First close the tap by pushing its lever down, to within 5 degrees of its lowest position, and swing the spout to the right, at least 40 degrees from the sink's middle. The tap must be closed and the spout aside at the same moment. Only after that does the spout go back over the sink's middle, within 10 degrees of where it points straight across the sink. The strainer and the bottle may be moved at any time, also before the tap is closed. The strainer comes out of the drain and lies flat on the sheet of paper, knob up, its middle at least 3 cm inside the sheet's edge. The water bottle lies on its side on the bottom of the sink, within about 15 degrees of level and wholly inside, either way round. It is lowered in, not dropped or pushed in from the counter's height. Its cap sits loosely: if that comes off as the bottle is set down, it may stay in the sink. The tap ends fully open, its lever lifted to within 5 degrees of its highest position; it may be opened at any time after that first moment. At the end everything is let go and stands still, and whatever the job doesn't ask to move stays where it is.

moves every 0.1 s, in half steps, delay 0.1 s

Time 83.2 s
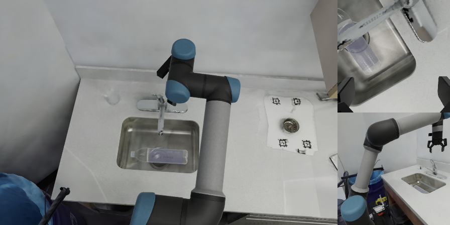C563 R511749390500600500558500582085

R500496497
R500496497
hold
hold
hold
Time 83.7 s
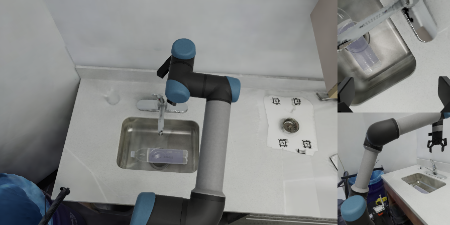C563 R511749390500600500558500582085

hold
hold
hold
hold
hold
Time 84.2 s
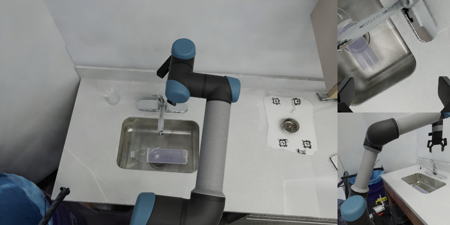C563 R511749390500600500558500582085

hold
hold
hold
hold
hold
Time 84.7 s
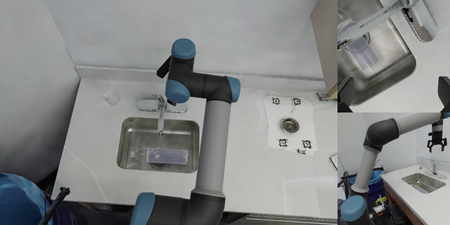C563 R511749390500600500558500582085

done
